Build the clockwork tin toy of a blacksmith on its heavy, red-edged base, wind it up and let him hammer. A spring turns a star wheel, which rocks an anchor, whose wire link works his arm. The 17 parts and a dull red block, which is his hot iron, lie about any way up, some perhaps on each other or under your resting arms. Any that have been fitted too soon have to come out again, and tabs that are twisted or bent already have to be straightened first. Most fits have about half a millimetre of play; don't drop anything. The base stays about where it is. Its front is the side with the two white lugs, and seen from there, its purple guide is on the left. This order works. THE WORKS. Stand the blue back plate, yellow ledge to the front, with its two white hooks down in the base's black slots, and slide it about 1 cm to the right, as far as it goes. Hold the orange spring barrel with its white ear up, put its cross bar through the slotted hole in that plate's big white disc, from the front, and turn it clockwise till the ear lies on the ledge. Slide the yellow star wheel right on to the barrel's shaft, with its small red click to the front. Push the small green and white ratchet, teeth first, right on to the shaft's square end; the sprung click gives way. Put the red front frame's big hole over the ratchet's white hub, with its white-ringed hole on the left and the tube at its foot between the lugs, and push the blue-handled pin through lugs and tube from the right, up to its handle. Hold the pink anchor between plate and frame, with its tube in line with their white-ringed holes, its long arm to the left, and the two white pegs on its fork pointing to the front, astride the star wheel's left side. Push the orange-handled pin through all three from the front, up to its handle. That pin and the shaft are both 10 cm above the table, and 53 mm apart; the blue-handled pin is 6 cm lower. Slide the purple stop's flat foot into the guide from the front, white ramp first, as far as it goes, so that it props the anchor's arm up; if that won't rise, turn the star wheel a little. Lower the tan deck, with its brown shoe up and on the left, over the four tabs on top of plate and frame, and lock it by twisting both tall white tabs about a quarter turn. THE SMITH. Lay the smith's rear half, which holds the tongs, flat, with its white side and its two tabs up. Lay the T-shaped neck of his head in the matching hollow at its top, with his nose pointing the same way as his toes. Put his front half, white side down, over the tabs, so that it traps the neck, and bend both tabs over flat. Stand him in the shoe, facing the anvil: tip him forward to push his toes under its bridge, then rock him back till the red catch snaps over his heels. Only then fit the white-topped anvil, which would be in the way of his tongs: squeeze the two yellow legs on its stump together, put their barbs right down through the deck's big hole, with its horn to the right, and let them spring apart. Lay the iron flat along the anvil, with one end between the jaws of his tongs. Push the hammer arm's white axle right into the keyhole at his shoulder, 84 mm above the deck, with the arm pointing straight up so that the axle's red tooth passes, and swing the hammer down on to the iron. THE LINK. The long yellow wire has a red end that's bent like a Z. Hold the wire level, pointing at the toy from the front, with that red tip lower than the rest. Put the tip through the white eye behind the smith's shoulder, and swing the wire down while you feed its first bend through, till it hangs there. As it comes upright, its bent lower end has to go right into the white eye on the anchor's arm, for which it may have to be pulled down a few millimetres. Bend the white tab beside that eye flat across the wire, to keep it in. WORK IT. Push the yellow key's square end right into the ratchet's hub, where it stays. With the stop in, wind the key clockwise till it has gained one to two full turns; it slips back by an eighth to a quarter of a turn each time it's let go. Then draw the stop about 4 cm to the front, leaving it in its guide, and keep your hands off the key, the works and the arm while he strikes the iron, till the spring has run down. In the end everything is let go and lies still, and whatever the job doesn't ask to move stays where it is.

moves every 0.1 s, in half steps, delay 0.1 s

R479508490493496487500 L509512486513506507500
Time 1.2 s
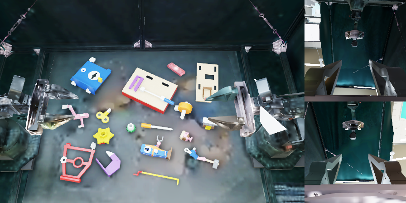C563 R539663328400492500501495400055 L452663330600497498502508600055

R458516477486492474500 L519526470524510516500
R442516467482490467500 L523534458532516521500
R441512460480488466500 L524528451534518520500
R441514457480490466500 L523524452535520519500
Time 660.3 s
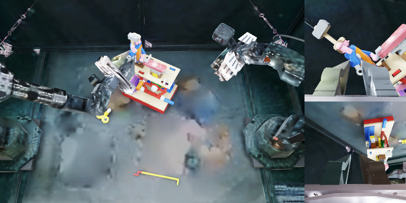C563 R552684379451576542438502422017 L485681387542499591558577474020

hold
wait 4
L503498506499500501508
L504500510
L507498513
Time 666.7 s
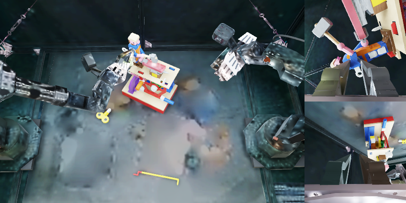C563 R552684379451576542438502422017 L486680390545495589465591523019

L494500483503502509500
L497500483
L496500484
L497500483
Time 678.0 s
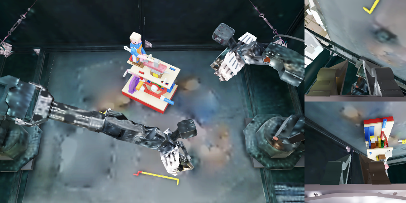C563 R552684379451576542438502422017 L534712302572564474489547588029

L478524455514530526500
L473522462515528527500
L471522467515528527500
L469520474515526527500
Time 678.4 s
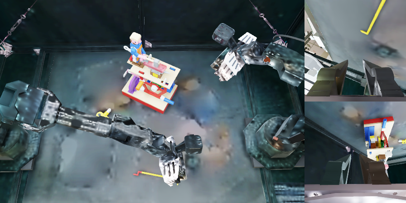C563 R552684379451576542438502422017 L530719296557577470497538592029

L466520477518524527500
L465514487521522527500
L463514491520522528500
L463510497520520528500
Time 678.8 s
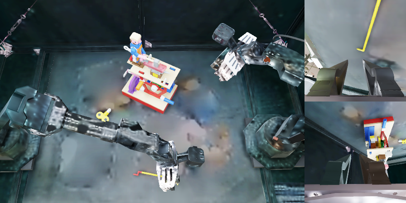C563 R552684379451576542438502422017 L522727294534590474506525597029

L463508503522518528500
L465502507522514526500
L467496507520512523500
L475492505515508519500
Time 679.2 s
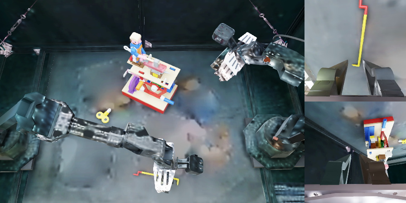C563 R552684379451576542438502422017 L515731297514598485512513598029

L487488498507504510500
L490484499506502506500
L490482499506502506500
L490484499507504507500
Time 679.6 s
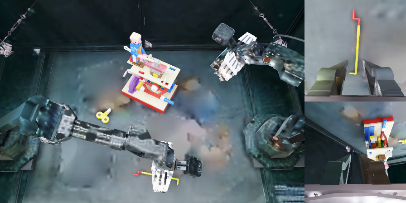C563 R552684379451576542438502422017 L512733299505600492515507599029

L490484499507504507500
L487484498508504509500
L490482499507502507500
L496484493
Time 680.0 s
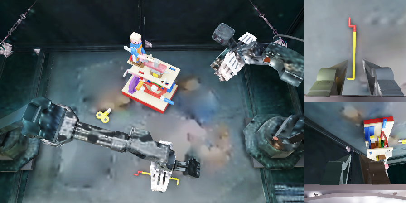C563 R552684379451576542438502422017 L509733301498600498517502599029

L501482490
L501482490
L503482489
L503482489
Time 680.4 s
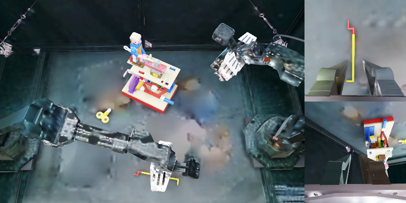C563 R552684379451576542438502422017 L509733301496600500517501599029

L503482489
L501486493
L503486497
L503486500
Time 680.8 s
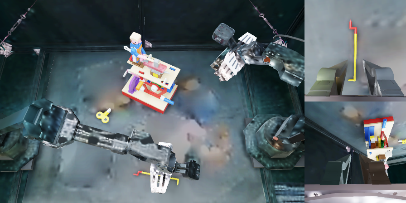C563 R552684379451576542438502422017 L509733300496600500517501599029

L503488500
L503490500
L501494501
hold
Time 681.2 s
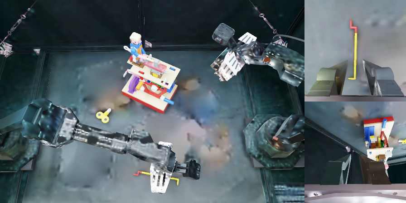C563 R552684379451576542438502422017 L509731300497600499517501599029

hold
hold
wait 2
L500518500
L500530500
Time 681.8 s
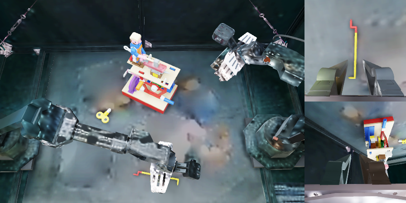C563 R552684379451576542438502422017 L509731300498600499517501599029

L496540501
L493542501
L490544501
L487548501501500507500
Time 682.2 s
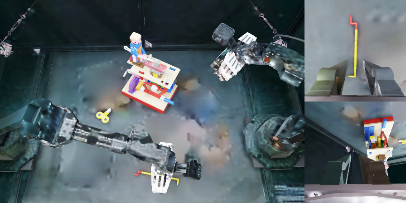C563 R552684379451576542438502422017 L511732299501600498517502599029

L486550503501500507500
L487544501501500507500
L487544501501500507500
L486548503503500509500
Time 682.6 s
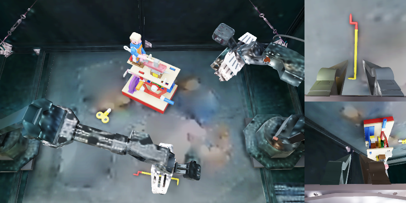C563 R552684379451576542438502422017 L511735299502600498517502599029

L486550503503500509500
L486544503501500507500
L486536503501500507500
L486532503501500507500
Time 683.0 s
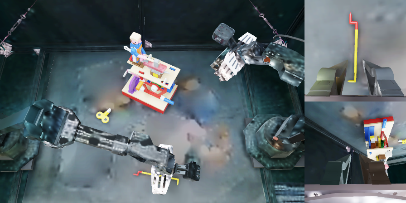C563 R552684379451576542438502422017 L511737299502600498517502599029

L486530503501500507500
L487530501501500507500
L489528503501500507500
L490524501501500507500
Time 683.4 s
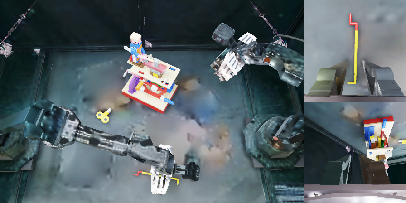C563 R552684379451576542438502422017 L510738299501600498517502599029

L492516500
L496508501
L499504501
L499504501
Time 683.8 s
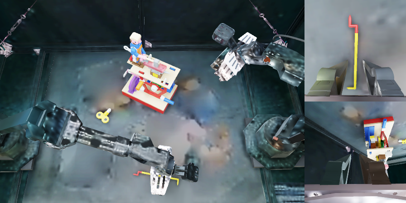C563 R552684379451576542438502422017 L509741299499600499517501599029

L499504501
L499504501
L497504500
L499504501
L499504499
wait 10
L499504499500502500471
L499504499500502500471
L499504501500500500484
hold
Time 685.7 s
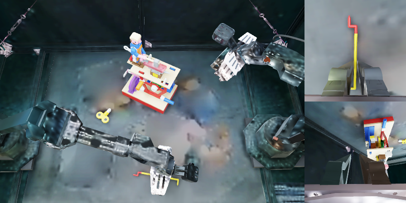C563 R552684379451576542438502422017 L509741299498600499517502599004

hold
L499504501
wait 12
L499472501
L499442501
L476412507
L462384510
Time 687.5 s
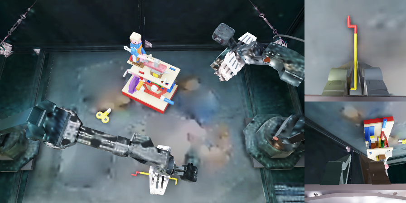C563 R552684379451576542438502422017 L507739300495600499517501599004

L448390515496496493496
L436414521496492496496
L432434522494490497496
L442452526489478500496
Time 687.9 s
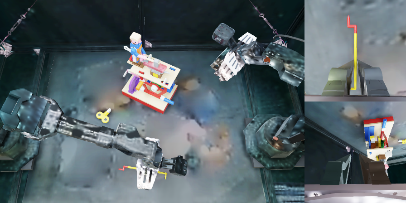C563 R552684379451576542438502422017 L496727302494600499515502599004

L452464531484466504496
L464476535483460508496
L474480531483460508496
L479480527483460508496
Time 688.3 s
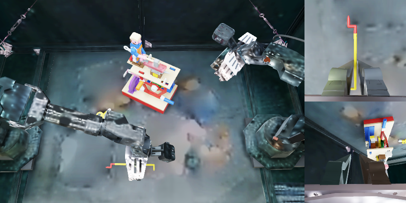C563 R552684379451576542438502422017 L487725306488599489496510599004

L480482522483460508496
L481480521483460508496
L483480520483460508496
L484478521482460510496
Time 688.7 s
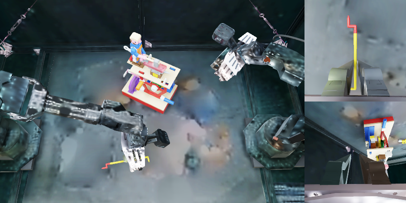C563 R552684379451576542438502422017 L483725310484596477472518594004

L484476521482460510496
L486476520482460510496
L486476517483460511496
L487476515483460511496
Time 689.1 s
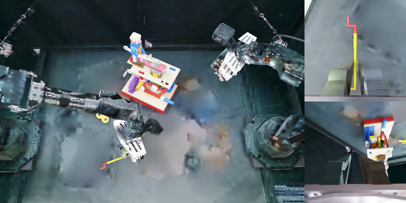C563 R552684379451576542438502422017 L480725313482591464448523583004

L489476517483460508496
L489474517482460510496
L491472517483460511496
L491472517483460511496
